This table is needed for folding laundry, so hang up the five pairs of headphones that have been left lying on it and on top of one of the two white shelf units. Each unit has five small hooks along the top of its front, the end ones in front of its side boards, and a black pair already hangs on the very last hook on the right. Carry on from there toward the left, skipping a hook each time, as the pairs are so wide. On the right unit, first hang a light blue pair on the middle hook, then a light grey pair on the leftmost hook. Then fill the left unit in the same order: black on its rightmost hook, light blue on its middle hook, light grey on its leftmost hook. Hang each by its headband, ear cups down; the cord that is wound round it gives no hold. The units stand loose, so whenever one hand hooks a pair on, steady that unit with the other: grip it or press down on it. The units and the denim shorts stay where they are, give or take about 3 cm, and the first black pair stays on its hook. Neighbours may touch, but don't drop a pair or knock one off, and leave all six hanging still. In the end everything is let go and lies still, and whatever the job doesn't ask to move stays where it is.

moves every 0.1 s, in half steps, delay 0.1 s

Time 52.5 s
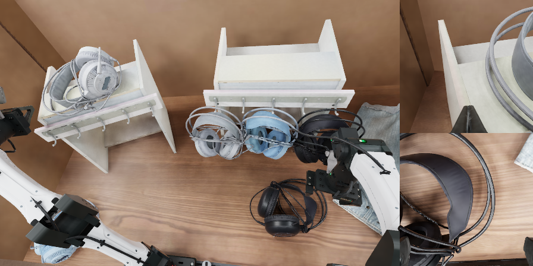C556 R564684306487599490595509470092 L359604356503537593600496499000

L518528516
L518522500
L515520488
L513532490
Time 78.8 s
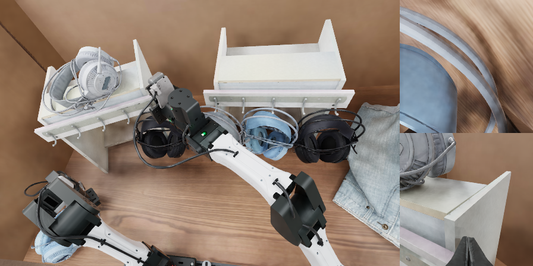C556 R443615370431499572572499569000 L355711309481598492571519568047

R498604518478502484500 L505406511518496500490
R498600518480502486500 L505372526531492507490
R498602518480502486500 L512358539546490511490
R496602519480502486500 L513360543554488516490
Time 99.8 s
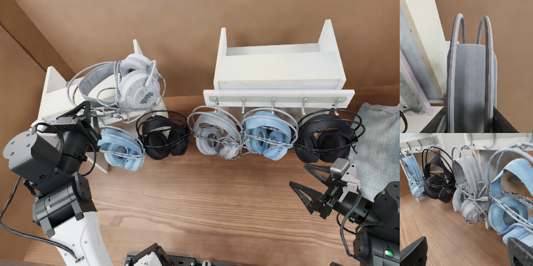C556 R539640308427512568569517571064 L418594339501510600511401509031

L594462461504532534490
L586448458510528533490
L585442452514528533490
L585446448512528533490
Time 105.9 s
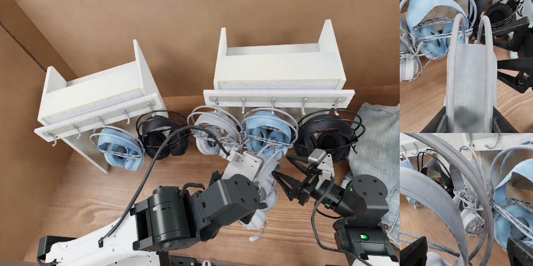C556 R530644317428509568569519570065 L509626301549564559581493441031

R476506535496506502500
R485502524498506502500
R486496522
R484490518
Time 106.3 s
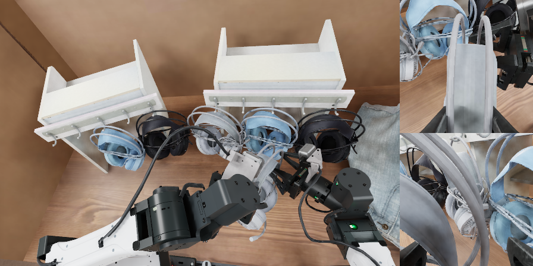C556 R527647322429511570570522568065 L509626301549564559581493441031

R482494518
R482492518
R484486516
R485484514
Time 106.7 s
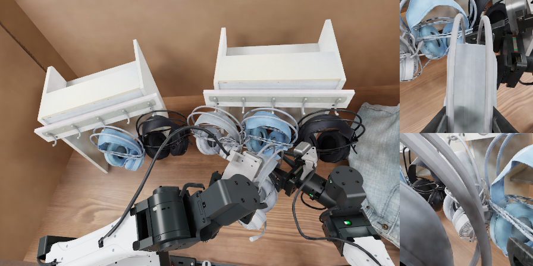C556 R525649324430512570571522567065 L509626301549564559581493441031

R487480512
R489476509
R491476507
R492474505
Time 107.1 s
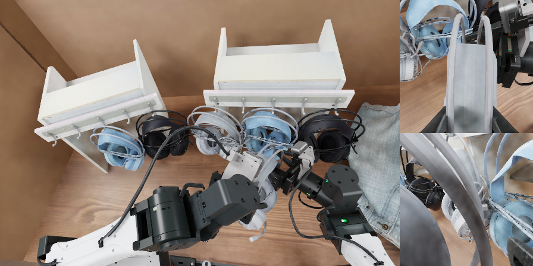C556 R524650325430513571571523566065 L509626301549564559581493441031

R492474505
R494474503504498504460
R496478502504498502460
R500486502502500502460
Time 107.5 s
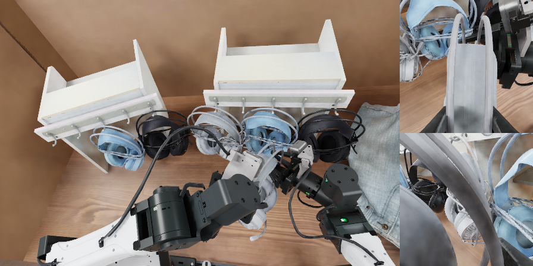C556 R523648325429511569570522568041 L509626301548564560581493442031

R504488504500502502462 L498502496
R504488504500502502462 L498502496
R504488504502502502462 L498502496
R504488504
R504488504
R504488504
R504488504
R504490504 L500502498
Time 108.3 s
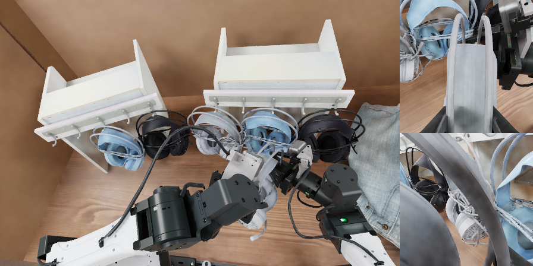C556 R523648325429511569570522568038 L509626301548564560581493442031

R504490502 L500504498
R502492502 L498504498
R502492502
R502494502 L498504498
R502494502 L498504498
R502494502 L498504498
R502494502 L498504498500502502528
R502496502 L498504498500502502528
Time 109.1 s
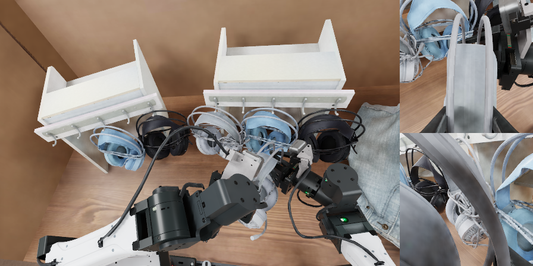C556 R523647325429511569570521568038 L509626301549564560581493442033

R502496500 L498506500500500502522
R496504496 L502510504
R495504494 L504514504
R495506494 L504514504
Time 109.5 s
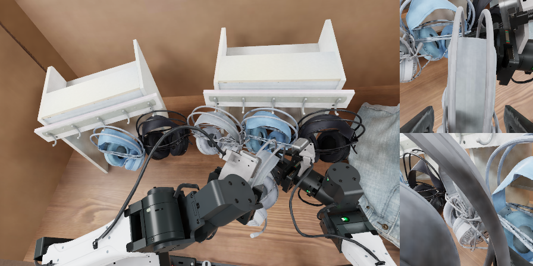C556 R524646326430510571571522567038 L509625300551563559580491441057

R495506494 L498504496
R496506496 L488492487
R496506496 L479474478
R498506496 L477452474503496494500
R489504493500490496490 L473438473497498476500
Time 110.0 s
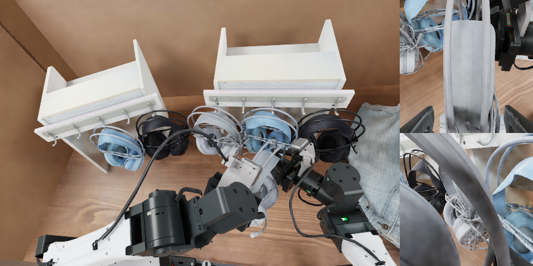C556 R524646326430510571571522567038 L506626296547567557579496439057

R479500488502482496490 L471434471492498461500
R466496482503470494490 L469442473486502449500
R455490479505462491490 L477454472482508446500
R449482474509454491490 L483482474479512454509
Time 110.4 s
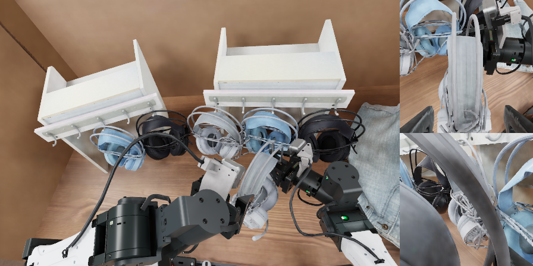C556 R522646325426511566567521571038 L502616292561558555576479438057

R444478468511450491490 L491498477477514458509
R439482463511446493490 L494506479479518458500
R439482461511442493490 L491506477479520458500
R441486458511442495490 L489510475481524458500
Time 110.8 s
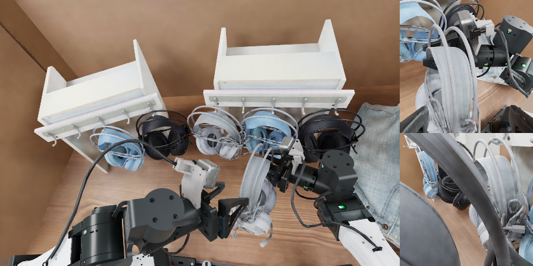C556 R515644322414512550551516584038 L499614290577543547564456437066

R443484458513442494490 L491514473481528458500
R443486456514442496490 L493524475481530458500
R443488456514442496490 L495532472479534458500
R445490458514446496490 L493534477479534458500
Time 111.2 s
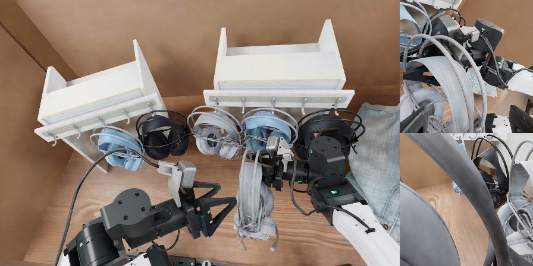C556 R507642319405514527529512595038 L495615290588524540546439435066

R447490458516450498490 L494534479477536456500
R451490461516454500490 L490532481477536456500
R456494463514458500490 L486534483473536457500
R469494471510468503490 L478534480471538459500
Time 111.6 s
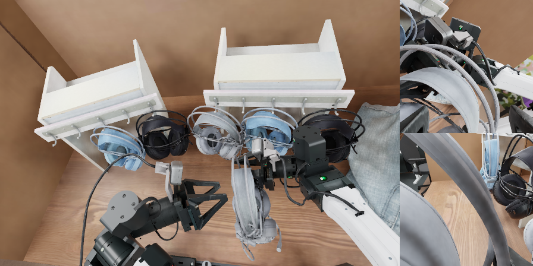C556 R500642314402517507509507599038 L493618293595500532522428435066

R482494480508478503490 L473538477465538462500
R492494483504486504490 L476546464461538472500
R492494485500488504490 L481552460456538483500
R492496485498488504490 L486546463458532489500
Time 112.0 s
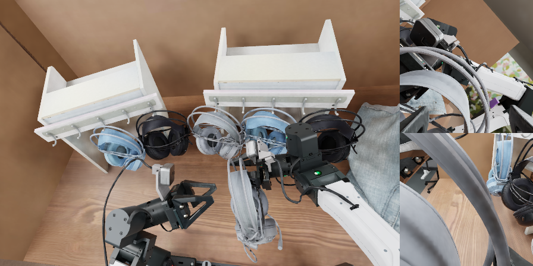C556 R497642313402517502502503600038 L488621291596478519496424435066

R492496485498488504490 L491536477463522496500
R495496489498490504490 L500530484468516500500
R497498492498494502490 L504518485480510498500
R500498496 L508512485490506497500
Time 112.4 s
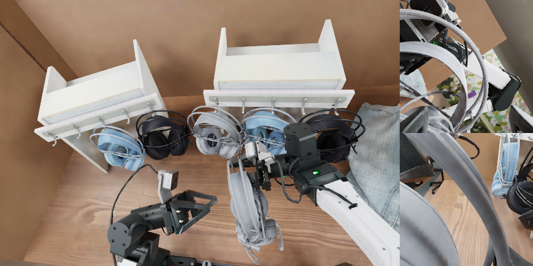C556 R497641312401516498498503600038 L487625288597477512486416448066

L511512487492504497500
L509510491495502494500
L507508493
L504506500
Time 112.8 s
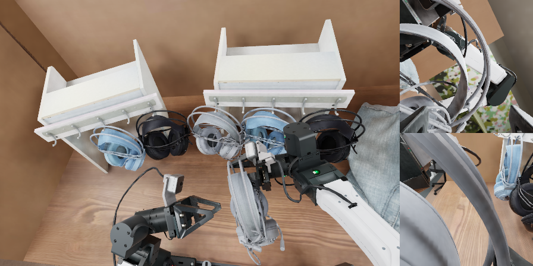C556 R497641311401515496497503600038 L489627284597477508483413454066

L500502502502494496500
L499502506502494498500
L498504504
L498504504
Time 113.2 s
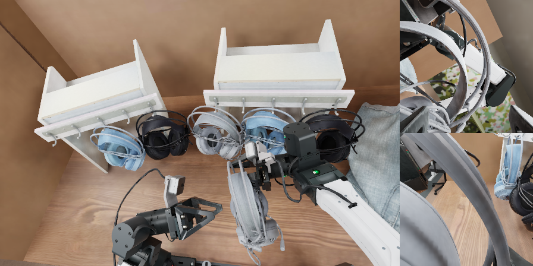C556 R497641311401515496497503600038 L489627284597476508482413454066

L498504504
L498504502
hold
hold
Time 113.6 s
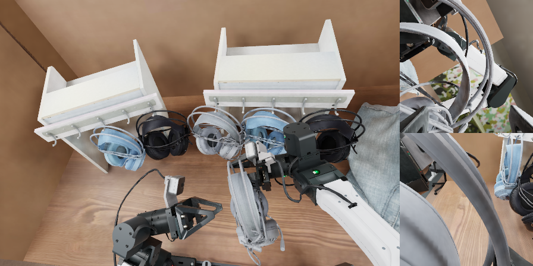C556 R497641311401515496497503600038 L489628285597476509483413453066

hold
hold
L527484505497500494500
L551470510495498491500
L556464518495494489500
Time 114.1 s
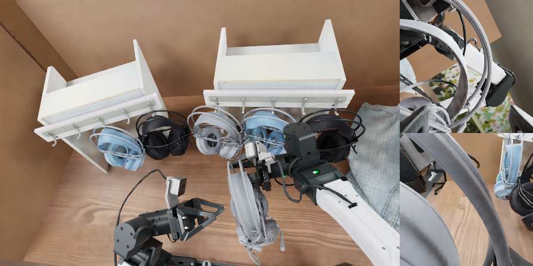C556 R497641311401515496497503600038 L492628283597475507480413455066

L554450528501484490500
L547444527507484489500
L545444523507486491500
L530454519507488493500
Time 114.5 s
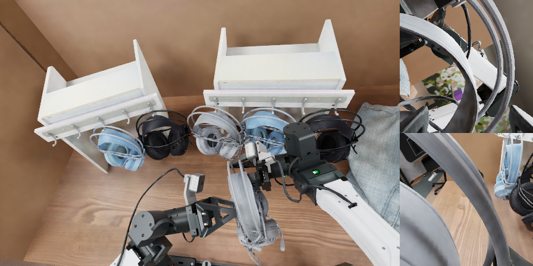C556 R497641311401515496497503600038 L502626285596473508479411459066

L528460515506492495500
L525464511506494495500
L525464509504496496500
L521466508504498496500
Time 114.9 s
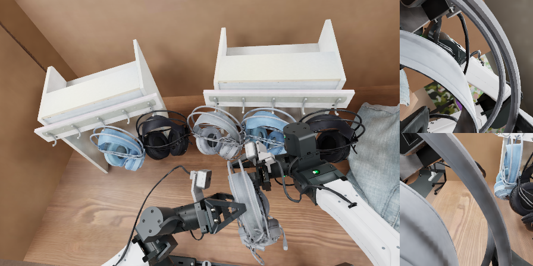C556 R497641311401515496497503600037 L506624287596473511480412457066

L519466506504498496500
L517466504504500496500
L514468502504500496500
L512468501504500496500
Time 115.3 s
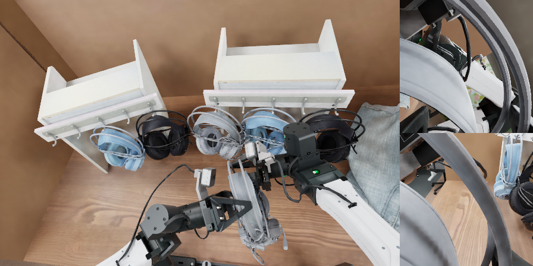C556 R497641311401515497497503600037 L509623288596473512481412457066

L510468499506500495500
L506468499506500495500
L504470500503502494500
L502470498503502494500
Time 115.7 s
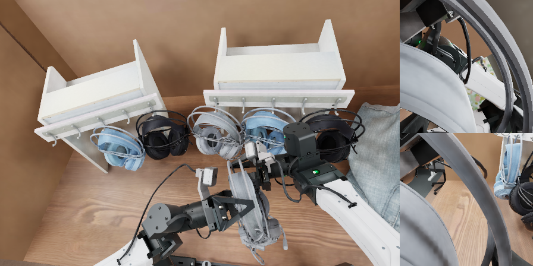C556 R497641311401515497497503600037 L510623288595473513481412456066

L500472498504502496460
L498474496504502496460
L500490500500502500460
R498498496 L502496502498500500461
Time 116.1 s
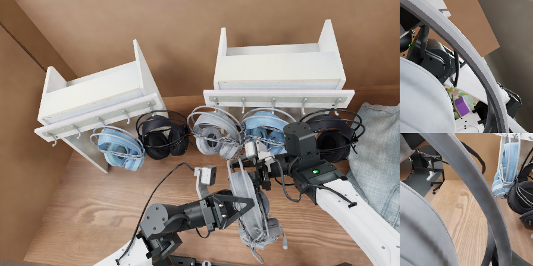C556 R497642312401516498498503600036 L510619287595470512478414455040

R497498494 L502496502498500500461
R500498496 L502496502498500500461
R500498496 L502496502
R498498496 L502496502
R500498496 L502496502
R500498496 L502496502
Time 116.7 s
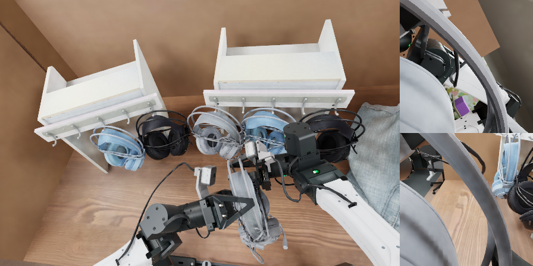C556 R497642312401516498498503600036 L510619287595470512478413455039

R500498496500498500522 L502496502
R500498496500498500522 L502496502
R498498496500498502518 L502496502
L496482496504502496490
R500506502 L493478495505502493490
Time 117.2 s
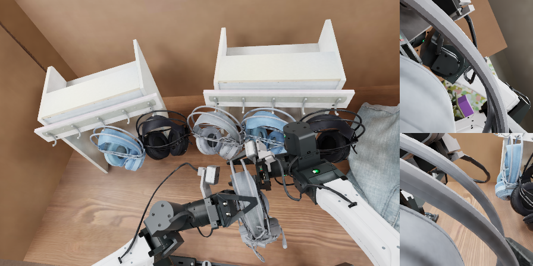C556 R496640311401515496496505600057 L511623289596475513483411458039

R502510500 L493478493505502493490
R526506501 L493478493505502493490
R553502502 L495484494
R575490506508500501500 L496486496
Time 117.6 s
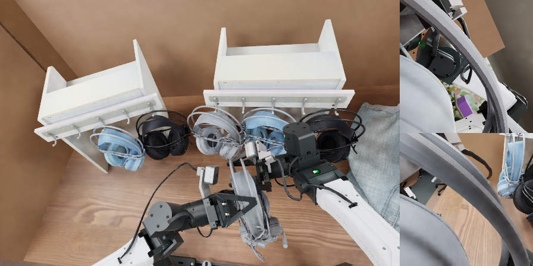C556 R498642310401516495497510599057 L511622288596473512481412457039

R586472512523498505500 L496488500
R574468518535496508500 L498492502
R552456532548498499500 L477502527500486502490
R533442541555500486500 L457508545499478506490
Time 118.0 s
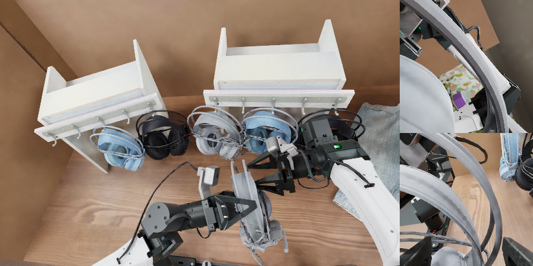C556 R511639309402519494499523597057 L510620287595472509478413457039

R504434550544508481500 L441510551501476508490
R482448556526518479500 L438516543501480510490
R470458552502526480500 L444522535502486514490
R459460543484528486500 L441528529500486516490
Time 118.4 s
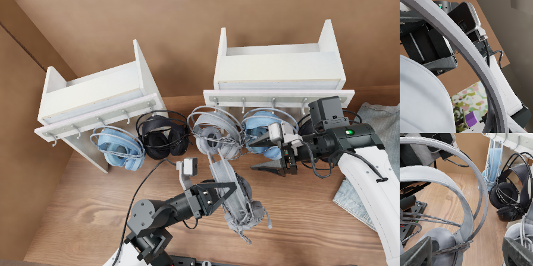C556 R510628317403525503502493600057 L499619297592474528489412453039

R453464550481532490500 L439530527498486518490
R452472558479534492500 L436528525498486516490
R449480562479534494500 L438524521500486516490
R448484572483536496500 L440526519498488518490
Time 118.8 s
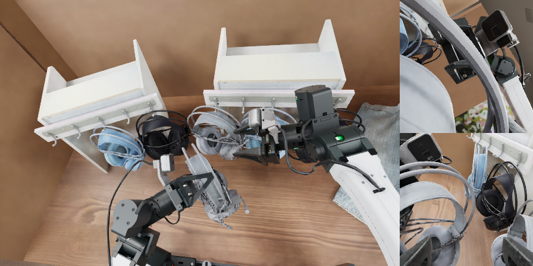C556 R501620323405527513511492599057 L486621304588480542502412452039

R446496579483536496500 L442524517498488518490
R445502585483536496460 L443520512498488516490
R443500585490538497460 L445518510498486516490
R443496585494538499465 L445520510496486517490
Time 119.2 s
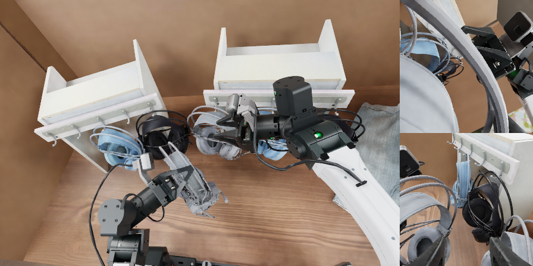C556 R490616331407528523522495597027 L474624310581487557517412455039

R443496585494540501482 L443518512498486514490
R445494587496540502500 L441514515498484514490
R445494587496542504500 L442516517495484513490
R445494585499542506500 L436516519495484511490
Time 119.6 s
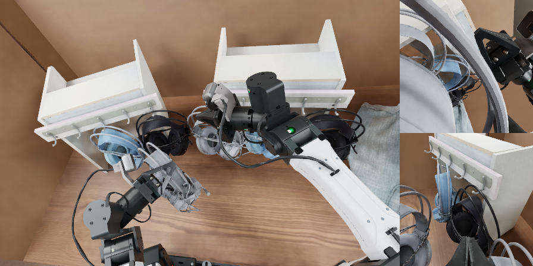C556 R479613340410526535534495594000 L462624314572492569529413460039

R443492585499544506500 L430518524495482511490
R445492585499544506500 L430520524495482509490
R445492583499544508500 L430516522497484508490
R445492583501544510500 L426516520497482506490
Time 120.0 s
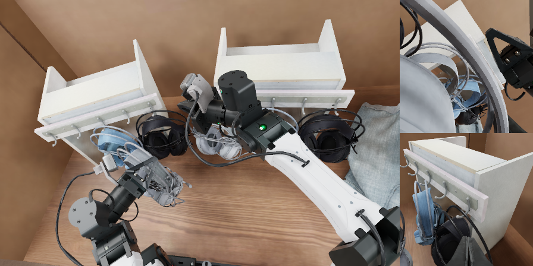C556 R467610349415522547548495588000 L448625319559496580540415466039

R445494581501544512500 L422514519497482506490
R467502564499536508500 L451512512497490506490
R471510562497532506500 L451512508497490506490
R467506564499530508500 L440514507499488506490
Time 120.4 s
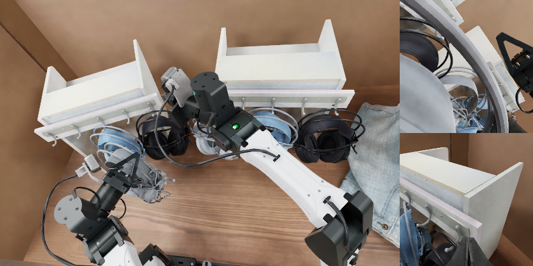C556 R457608356421517559559497580000 L436625322547498588547416473039

R453508568501530510500 L421516511499482506490
R466520552499524506500 L447518508496490502490
R474530551498522502500 L446516504496490504490
R476528553498520504500 L438514501499488506490
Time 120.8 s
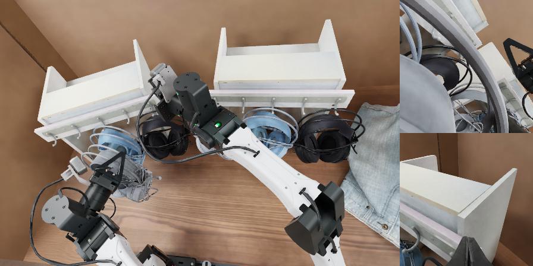C556 R449608362426513566566499575000 L424626324537499593553418479039

R470528556500518504500 L420516503499482506490
R477534545498514502500 L446518502498490504490
R480542540496512500500 L447516498498490504490
R486540538498512500500 L437516495499488506490
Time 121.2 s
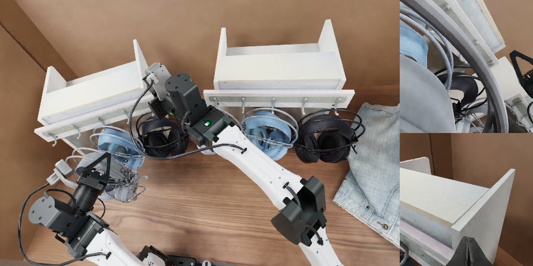C556 R445610367428511569569500572000 L412628325526501597556418486039

R484540540498510500500 L421516495499484508490
R488536534498510500500 L445516496499490506490
R493540527498508498500 L447518494499490506490
R498540520500508498500 L437518491499488506490
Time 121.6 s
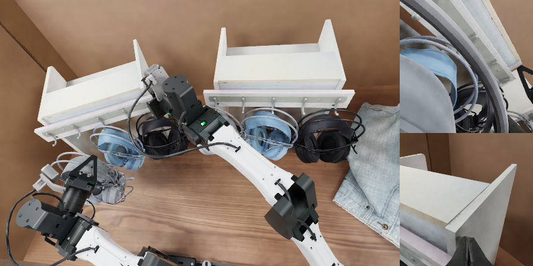C556 R442613370429511569570500572000 L401629324516502599560420492039

R500546518500508498500 L418522489499482506490
R500554518495508494500 L445520492498488504490
R504548514496508496500 L447522498498490504490
R505556511496508496500 L444518500498490504490
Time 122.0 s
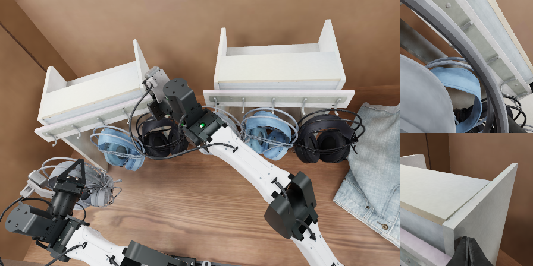C556 R441615371429508569570500572000 L390631323506503600563422498039

R505564511493508495500 L438522501498488504490
R505570511491508491500 L448522500496488502490
R504576514489508491500 L463516510498492500490
R504582516489508489500 L476510517
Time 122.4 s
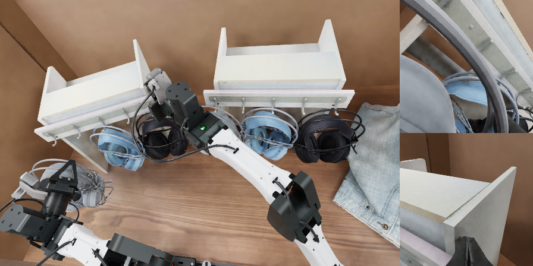C556 R442615371428505570570500572000 L381633323500503600565424502039

R502588516489508489500 L482510522
R500592518487508487500 L489512523
R500596518487508487500 L495512525
R500600518484508486500 L497512523498504496490
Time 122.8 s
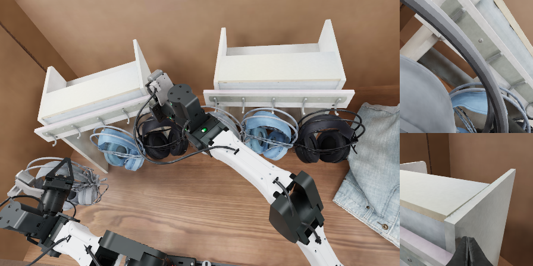C556 R442615370428502570570500572000 L377633325496503600566425505039

R500604518484508486500 L497510523
R498608520484508484500 L497510523
R498608520484508484500 L500512518
R497608523482508484500 L503514512
